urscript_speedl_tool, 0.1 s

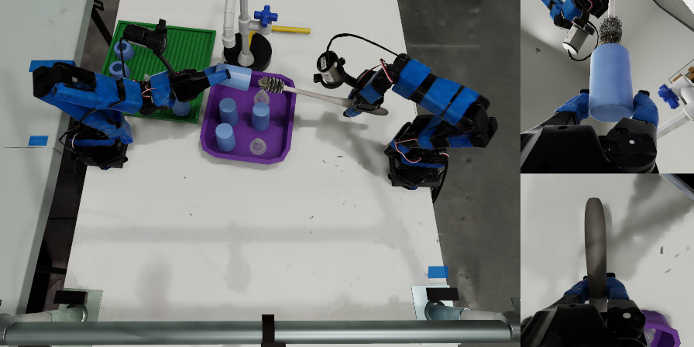R 200 587 346, -18 97 15, -12 13 -98, 11. L -59 498 372, 95 -18 25, -9 61 78, 38. Camera 672, 2 94 33, 100 -2 0

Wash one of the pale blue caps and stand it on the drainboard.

speedl(in_tool([-0.115, -0.018, -0.007, -0.03, -0.06, -0.02]), a=5) # right
rq_move(255) # right
speedl(in_tool([0.000, 0.000, 0.000, 0.00, 0.00, 0.00]), a=5) # left
rq_move(255) # left
